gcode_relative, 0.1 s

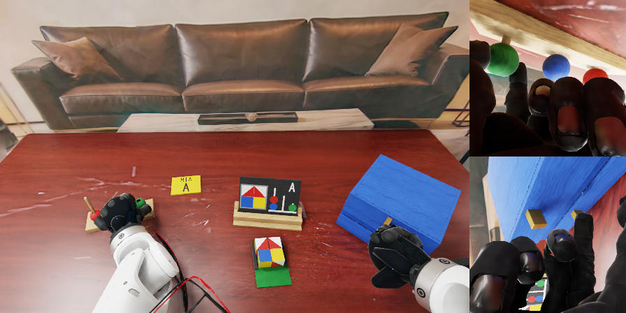R 409 -356 101, 19 -68 -71, -91 -39 13, 25, tips -52 -138 167, -25 -167 160, -30 -151 102, -14 -149 95, -3 -130 70. L 592 260 37, 80 -19 -57, 34 92 18, 27, tips -25 136 201, -10 163 190, -1 133 118, 2 131 100, 14 126 83. Camera 165 -9 616, 73 1 -68, 1 -100 0

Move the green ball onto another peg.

T1 G91 G1 X0.0 Y0.0 Z0.0 A0.0 B0.0 C0.0 S28.2
T2 G91 G1 X-0.2 Y-0.1 Z-3.0 A0.0 B0.0 C0.0 S10.0
